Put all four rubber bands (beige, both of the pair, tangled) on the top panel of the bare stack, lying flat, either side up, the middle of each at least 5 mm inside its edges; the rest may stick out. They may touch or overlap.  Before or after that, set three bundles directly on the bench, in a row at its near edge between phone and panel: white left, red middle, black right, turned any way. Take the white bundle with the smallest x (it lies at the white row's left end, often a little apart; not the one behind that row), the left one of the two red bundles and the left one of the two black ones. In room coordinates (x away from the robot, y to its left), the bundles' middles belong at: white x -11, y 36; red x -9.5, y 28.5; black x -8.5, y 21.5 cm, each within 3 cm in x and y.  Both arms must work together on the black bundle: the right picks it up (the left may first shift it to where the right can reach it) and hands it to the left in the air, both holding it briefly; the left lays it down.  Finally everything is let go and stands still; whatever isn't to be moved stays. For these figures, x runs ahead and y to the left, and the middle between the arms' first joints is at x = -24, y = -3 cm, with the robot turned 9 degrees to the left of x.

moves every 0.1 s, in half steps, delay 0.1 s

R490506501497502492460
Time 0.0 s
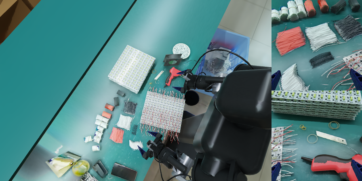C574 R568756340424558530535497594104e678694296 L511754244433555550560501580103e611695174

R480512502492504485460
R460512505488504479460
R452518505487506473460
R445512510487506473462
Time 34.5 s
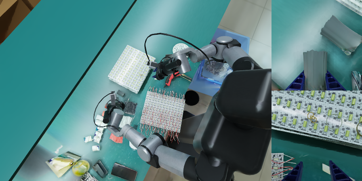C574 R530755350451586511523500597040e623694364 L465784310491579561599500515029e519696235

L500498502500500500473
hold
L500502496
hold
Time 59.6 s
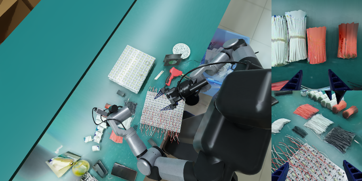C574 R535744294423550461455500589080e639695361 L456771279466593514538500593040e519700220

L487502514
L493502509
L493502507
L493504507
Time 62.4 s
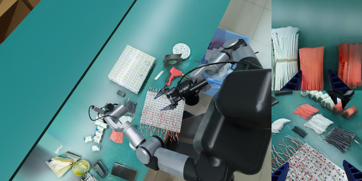C574 R535744294423550461455500589080e639695361 L450781285465593515537499593039e518695233

L500512504
L498512502
L498512502
L498512500
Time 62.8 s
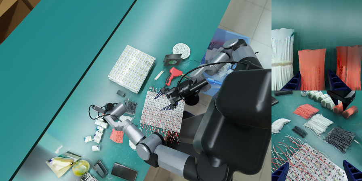C574 R535744294423550461455500589080e639695361 L449783286465593515537499593039e518693237

L500508498498498498461
L502504496498498498461
L500500498500500500471
L500500498500500500471
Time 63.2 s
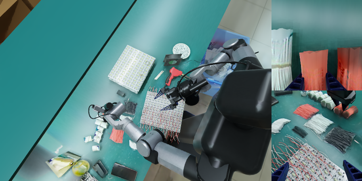C574 R535744294423550461455500589080e639695361 L449784287465593514537500593030e518691240

L500502496500500500472
hold
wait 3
L504476496
L507450493
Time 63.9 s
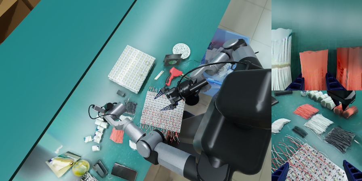C574 R535744294423550461455500589080e639695361 L450784286466593514537499593029e518692238

L513444492
L525450487
L533470474
L537482470500504502490
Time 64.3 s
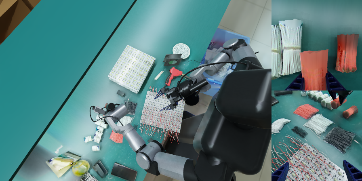C574 R535744294423550461455500589080e639695361 L454774282466593514536500593029e518698225

L542492465
L540496465
L542498465500504502490
L540498463
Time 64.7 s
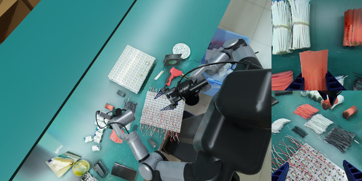C574 R535744294423550461455500589080e639695361 L462772274466593514538500593029e522704213

L542500463
L542500463502504500490
L540498463
L540498463
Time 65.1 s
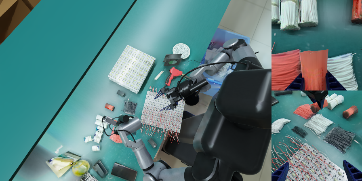C574 R535744294423550461455500589080e639695361 L471773266466593515540500592029e526707202

L542498465
L542498463500502500490
L540498463
L540498463500504502490
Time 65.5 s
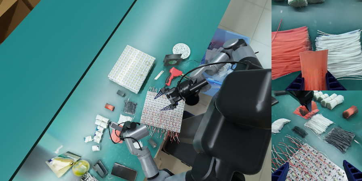C574 R535744294423550461455500589080e639695361 L480773258467593515540500591030e532708191

L540498461
L542498461
L540496463
L540498463500502500490
